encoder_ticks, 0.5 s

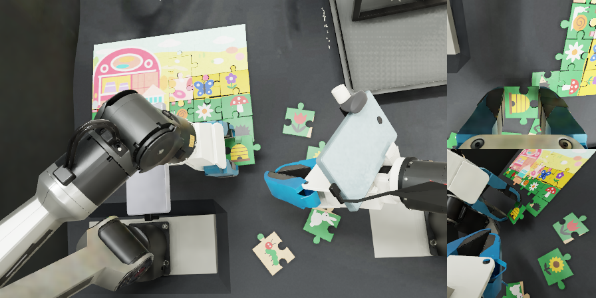R joints 66 38 -14 30 15 142, 86 5 104, 27 78 -56, 64 -58 -50, 0. L joints -46 70 -49 0 68 0, 147 83 54, 11 -13 -99, 99 -2 12, 45. Camera 1 0 703, 23 14 -96, -9 -98 -16
2796,2486,1890,2386,2220,3661,0,1523,2839,1491,2044,2818,2047,45

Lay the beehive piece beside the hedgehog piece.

2796,2486,1890,2386,2220,3661,0,1531,2837,1483,2049,2820,2051,40
